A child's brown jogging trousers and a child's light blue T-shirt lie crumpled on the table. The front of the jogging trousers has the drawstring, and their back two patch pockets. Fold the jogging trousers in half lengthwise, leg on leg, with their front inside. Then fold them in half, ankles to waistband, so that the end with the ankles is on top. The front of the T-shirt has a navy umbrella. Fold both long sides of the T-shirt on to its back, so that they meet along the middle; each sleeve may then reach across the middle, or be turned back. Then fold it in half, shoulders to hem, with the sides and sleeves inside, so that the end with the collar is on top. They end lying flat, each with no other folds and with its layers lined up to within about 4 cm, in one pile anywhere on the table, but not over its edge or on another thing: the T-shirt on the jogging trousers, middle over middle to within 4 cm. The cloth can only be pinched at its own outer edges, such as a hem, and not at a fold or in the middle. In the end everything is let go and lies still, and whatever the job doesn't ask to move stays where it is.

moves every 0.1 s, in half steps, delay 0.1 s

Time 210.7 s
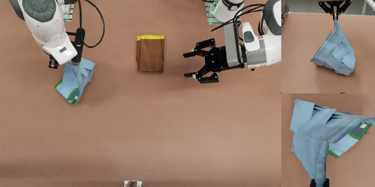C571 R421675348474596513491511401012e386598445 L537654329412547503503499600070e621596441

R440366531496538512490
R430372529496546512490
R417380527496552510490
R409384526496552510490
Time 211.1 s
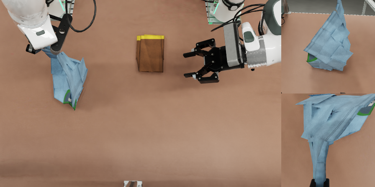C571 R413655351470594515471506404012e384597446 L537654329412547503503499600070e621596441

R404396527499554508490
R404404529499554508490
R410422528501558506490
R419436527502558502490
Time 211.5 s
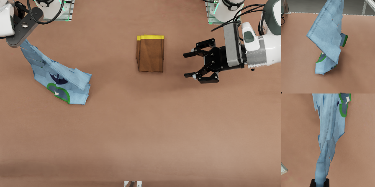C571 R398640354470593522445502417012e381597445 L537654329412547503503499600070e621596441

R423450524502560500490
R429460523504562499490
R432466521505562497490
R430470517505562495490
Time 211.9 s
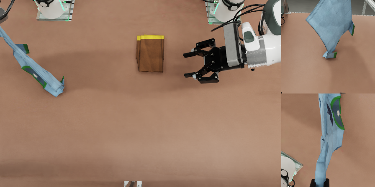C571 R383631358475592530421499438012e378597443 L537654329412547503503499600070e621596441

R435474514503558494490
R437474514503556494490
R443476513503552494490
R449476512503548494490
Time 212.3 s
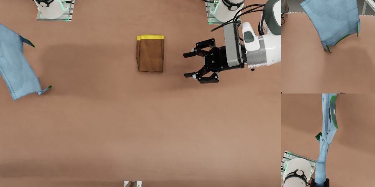C571 R370627360485592537406498466012e375598440 L537654329412547503503499600070e621596441

R458478509503542494490
R464480508503538494490
R473484506503532494490
R477486504503528494490
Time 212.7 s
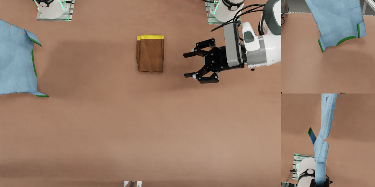C571 R361624362493592540401498488012e372599438 L537654329412547503503499600070e621596441

R485488504501522494490
R491490503501518494490
R498492502501512494490
R502492502501510494490
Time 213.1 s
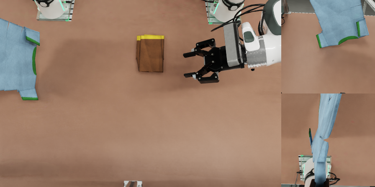C571 R356622362497591540400497500012e370600436 L537654329412547503503499600070e621596441

R508494501501506494490
R512496502501504492490
R514498500501500492490
R514498502501500492490
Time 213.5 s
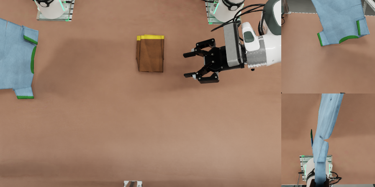C571 R355622363498591541400496503012e370600435 L537654329412547503503499600070e621596441

R512498502499500492490
R512498502499500492490
R510498502501500492490
R506498501
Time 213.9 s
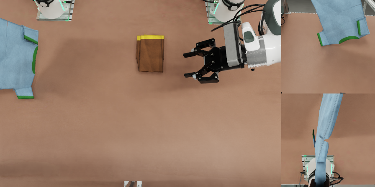C571 R356622363500591541400499503012e370600435 L537654329412547503503499600070e621596441

hold
hold
hold
hold
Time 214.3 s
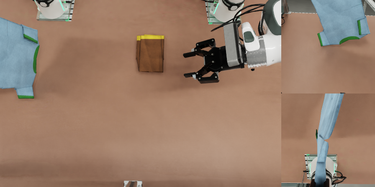C571 R357622363502591541400500504012e369601434 L537654329412547503503499600070e621596441

hold
hold
hold
hold
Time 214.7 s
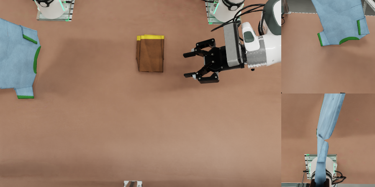C571 R357622362502591541400500504012e370601433 L537654329412547503503499600070e621596441

hold
hold
hold
hold
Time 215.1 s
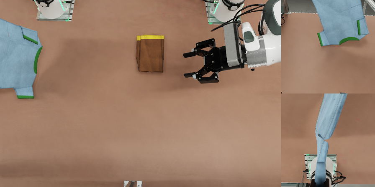C571 R356622362502591541400500504012e369601433 L537654329412547503503499600070e621596441

hold
hold
hold
hold
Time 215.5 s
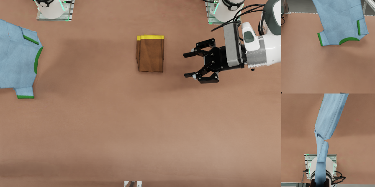C571 R356622362502591541400500503012e369601433 L537654329412547503503499600070e621596441

hold
hold
hold
hold
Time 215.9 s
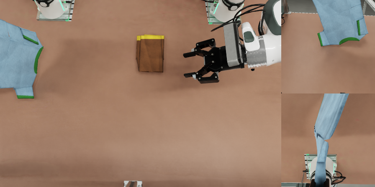C571 R356622362502591541400500503012e369601433 L537654329412547503503499600070e621596441

hold
hold
hold
hold
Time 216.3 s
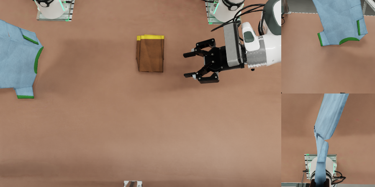C571 R356622362502591541400500503012e369601433 L537654329412547503503499600070e621596441

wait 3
R504502503 L514506500500500498466
R506502501 L526510500501500496466
R516506501 L538514502501502494466
R524508500 L546520505501502492482
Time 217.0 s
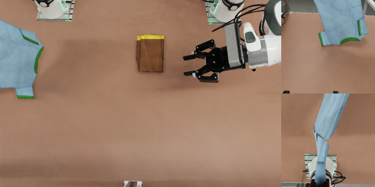C571 R356622362502591541400500503012e370601433 L538654328412547503502499600046e622596441

R541514498 L551524508502504490500
R553518498 L555528509502504488500
R568526495498502502490 L555528511502504486500
R578530494 L555528511500504486500
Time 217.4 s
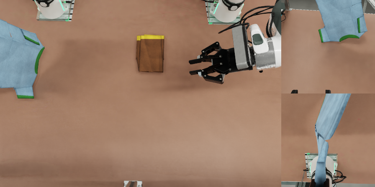C571 R360623362501591542400500502012e371601434 L544656328413548503502497600036e623596441

R586532496496504501490 L553528513500504486500
R591532499494506501490 L553526513502504486500
R593536501494506501490 L554526515502504486500
R593538503494506501490 L556526515502504486500
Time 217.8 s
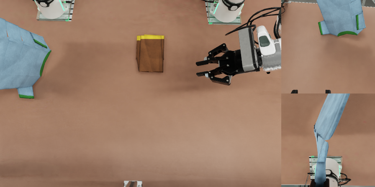C571 R371627360499591542400498502012e374600435 L550658328415552504503497600036e624596441

R590548505493506503490 L557526513502504488500
R588554504493506503490 L555524513502504488500
R582564505493506503490 L555526513502504486500
R576572506493506505490 L555526513500506486500
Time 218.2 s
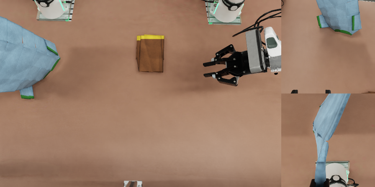C571 R383633359497592540400495503012e376599438 L557660328417555505503495600036e625596441

R571576510493508507490 L541522513500504488500
R569580511492508509490 L528516513499504492500
R548558514495506507490 L516512511499504494500
R546558514492504509490 L512512512499504494500
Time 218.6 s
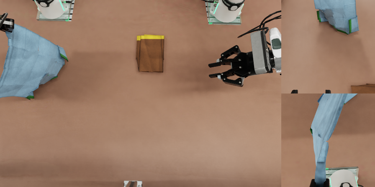C571 R394644357496592539400493505012e378598441 L562662328418557506503494600036e626596441

R547558510490504513490 L512512512499504494500
R539548508490504513490 L512512512499504494500
R545556509490504513490 L511508510499504494500
R547560508490506515490 L507506507
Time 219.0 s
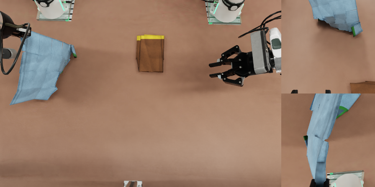C571 R401653357494592538401490507012e379597443 L563663329419558507505494600036e626596441

R538550506490504513490 L503502505
R541556507490504515490
R548560504490504515490 L496500501
R540552502490504515490
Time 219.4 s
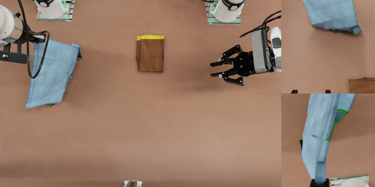C571 R408661357491593537401486509012e381597443 L564663330420559508505495600036e626596441

R544558501490504515490
R547566497489504516490
R539556494490504515490
R544564493489504516490
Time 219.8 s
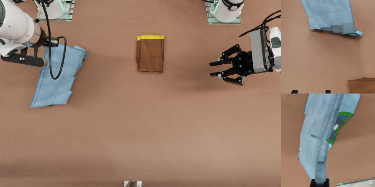C571 R415669358488593535402483511012e383597444 L563663330420560508506495600036e626596441

R550568490489504518490
R542558491489504516490
R546562489489502516490
R551568488489504518490
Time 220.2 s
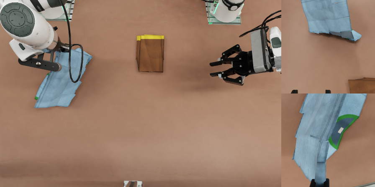C571 R422677358484593533403478513012e386599442 L563663330420560508506495600036e626596441

R548564490489504518490
R553572488489504518490
R557574487487504520490
R553568486487504518490
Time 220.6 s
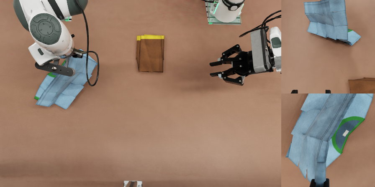C571 R429686357479592532405473516012e391602440 L563663330420560508506495600036e626596441

R555570487487504520490
R559570483487504520490
R556564481487502518490
R560566479487502518490
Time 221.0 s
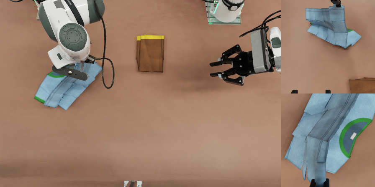C571 R437697358474592530407467519012e397605437 L563663330420560507505495600036e626596441

R562570478487502518490
R558564477487504518490
R562566478487504518490
R565570476485502518490
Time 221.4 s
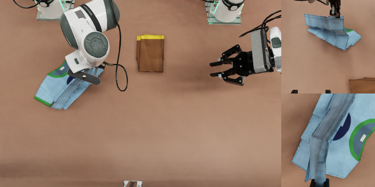C571 R444707357468591528410462521012e404611434 L563663330420560507505495600036e626596441

R561564475485502516490
R562568478485502518490
R566570478487502518490
R562566478487502516490
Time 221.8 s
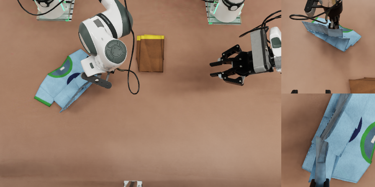C571 R452716356463589526413457524012e411619430 L563663330420560507506495600036e626596441

R564568478487502516490
R564570480487504518490
R557562483489504516490
R559564483488502514490
